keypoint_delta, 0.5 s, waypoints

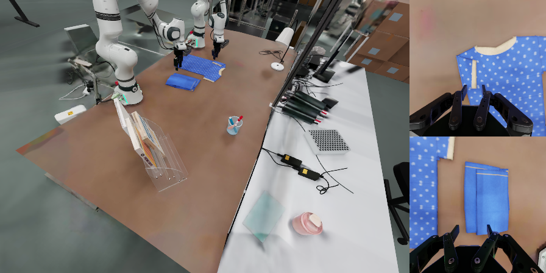R -159 787 1282, -3 99 -15, -28 -15 -95, 75. L 176 796 1541, 2 100 1, -55 2 -84, 40. Camera 869, 7 81 58, 100 -9 0

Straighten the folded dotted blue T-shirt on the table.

R511563498495500495502499502 L504555502498500504492501497
